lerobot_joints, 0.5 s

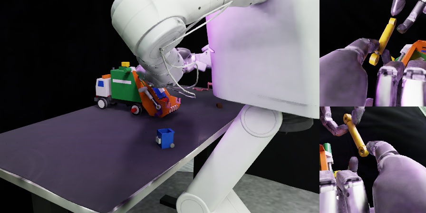R joints 50 -51 8 115 -17 -36 19, 405 -9 236, 29 93 24, -80 9 60, 26, tips -39 -77 199, -35 -109 197, -18 -75 99, 1 -78 91, 19 -87 80. L joints 56 -61 0 118 15 -18 25, 410 55 233, 42 -81 41, 54 -14 -83, 11, tips -39 86 193, -38 104 193, -17 75 101, 3 76 93, 21 82 84. Camera -227 922 338, 54 -80 -26, -83 -56 0
{"right_j1.pos": 49.7, "right_j2.pos": -51.5, "right_j3.pos": 7.6, "right_j4.pos": 114.7, "right_j5.pos": -17.0, "right_j6.pos": -35.8, "right_j7.pos": 19.3, "right_grip.pos": 28, "right_thumb_x.pos": -39.3, "right_thumb_y.pos": -77.1, "right_thumb_z.pos": 198.8, "right_index_x.pos": -35.2, "right_index_y.pos": -109.3, "right_index_z.pos": 196.8, "right_middle_x.pos": -17.5, "right_middle_y.pos": -74.8, "right_middle_z.pos": 99.2, "right_ring_x.pos": 1.1, "right_ring_y.pos": -78.5, "right_ring_z.pos": 90.6, "right_little_x.pos": 19.3, "right_little_y.pos": -86.8, "right_little_z.pos": 80.1, "left_j1.pos": 56.0, "left_j2.pos": -61.0, "left_j3.pos": 0.3, "left_j4.pos": 118.2, "left_j5.pos": 14.6, "left_j6.pos": -18.0, "left_j7.pos": 24.8, "left_grip.pos": 12, "left_thumb_x.pos": -39.3, "left_thumb_y.pos": 85.7, "left_thumb_z.pos": 192.8, "left_index_x.pos": -38.5, "left_index_y.pos": 104.0, "left_index_z.pos": 192.9, "left_middle_x.pos": -16.6, "left_middle_y.pos": 74.7, "left_middle_z.pos": 100.7, "left_ring_x.pos": 2.8, "left_ring_y.pos": 75.6, "left_ring_z.pos": 92.7, "left_little_x.pos": 20.6, "left_little_y.pos": 82.5, "left_little_z.pos": 84.1}

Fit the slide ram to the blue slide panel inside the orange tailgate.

{"right_j1.pos": 49.0, "right_j2.pos": -51.4, "right_j3.pos": 8.3, "right_j4.pos": 114.8, "right_j5.pos": -17.4, "right_j6.pos": -35.7, "right_j7.pos": 19.0, "right_grip.pos": 31, "right_thumb_x.pos": -39.2, "right_thumb_y.pos": -77.3, "right_thumb_z.pos": 198.8, "right_index_x.pos": -35.1, "right_index_y.pos": -109.0, "right_index_z.pos": 196.7, "right_middle_x.pos": -17.5, "right_middle_y.pos": -74.8, "right_middle_z.pos": 99.2, "right_ring_x.pos": 1.1, "right_ring_y.pos": -78.4, "right_ring_z.pos": 90.7, "right_little_x.pos": 19.3, "right_little_y.pos": -86.8, "right_little_z.pos": 80.0, "left_j1.pos": 54.0, "left_j2.pos": -59.7, "left_j3.pos": 3.5, "left_j4.pos": 118.3, "left_j5.pos": 14.1, "left_j6.pos": -20.0, "left_j7.pos": 23.8, "left_grip.pos": 0, "left_thumb_x.pos": -39.2, "left_thumb_y.pos": 85.7, "left_thumb_z.pos": 192.8, "left_index_x.pos": -38.5, "left_index_y.pos": 104.0, "left_index_z.pos": 192.8, "left_middle_x.pos": -16.6, "left_middle_y.pos": 74.7, "left_middle_z.pos": 100.7, "left_ring_x.pos": 2.8, "left_ring_y.pos": 75.5, "left_ring_z.pos": 92.7, "left_little_x.pos": 20.6, "left_little_y.pos": 82.5, "left_little_z.pos": 84.1}
